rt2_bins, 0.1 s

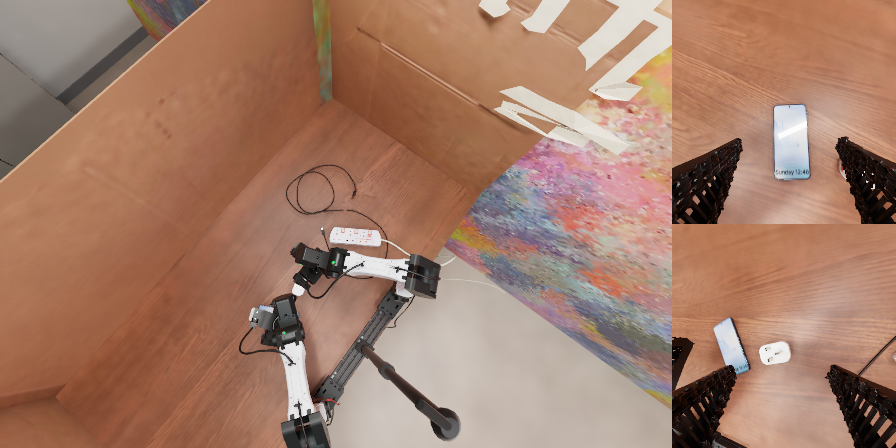R 321 -83 135, 36 30 -88, 6 -95 -30, 95. L 314 121 128, 50 23 -83, 41 -91 0, 97. Camera 137 -11 1314, 17 -23 -96, -79 -61 1

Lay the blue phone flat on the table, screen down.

0 128 124 133 138 127 123 2 128 126 119 128 128 128 0
